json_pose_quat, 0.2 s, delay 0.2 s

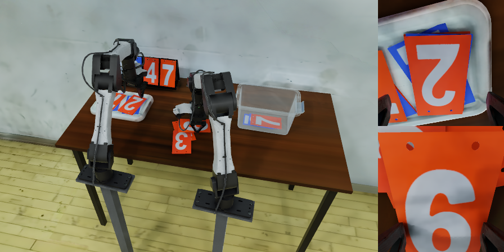R 343 -43 44, 5 7 -100, 95 30 7, 74. L 443 293 81, -1 0 -100, -19 -98 0, 97. Camera -619 -273 943, 71 19 -68, 26 -97 0
{"right": {"position": [0.343, -0.043, 0.044], "rotation": [0.003, -0.588, -0.808, -0.043], "gripper": 0.074}, "left": {"position": [0.443, 0.293, 0.081], "rotation": [0.002, 0.995, -0.095, -0.007], "gripper": 0.097}}

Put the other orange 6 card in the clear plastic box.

{"right": {"position": [0.347, -0.042, 0.055], "rotation": [-0.002, -0.588, -0.807, -0.057], "gripper": 0.071}}
